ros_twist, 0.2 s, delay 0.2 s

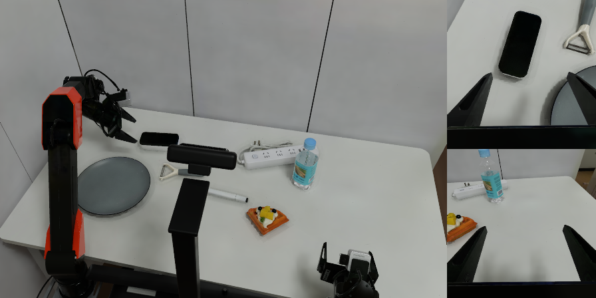R 123 -329 117, 99 0 -11, 0 -100 -5, 94. L 437 324 90, 29 -66 -70, -91 -41 1, 94. Camera -412 -166 945, 69 16 -71, 22 -98 -1

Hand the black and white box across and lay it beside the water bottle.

right_twist: {linear: {x: 0.000, y: 0.000, z: 0.000}, angular: {x: 0.00, y: 0.00, z: 0.00}}
right_gripper: {position: 0.094}
left_twist: {linear: {x: 0.029, y: 0.000, z: -0.007}, angular: {x: 0.01, y: -0.05, z: -0.10}}
left_gripper: {position: 0.094}
